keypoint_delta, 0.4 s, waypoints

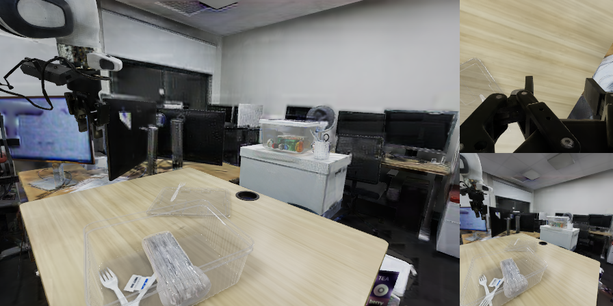R -380 95 610, -10 97 21, -90 -18 40, 58. Camera 353, 1 22 98, 100 -5 0

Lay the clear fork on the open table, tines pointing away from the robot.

R602608620491495489525515445
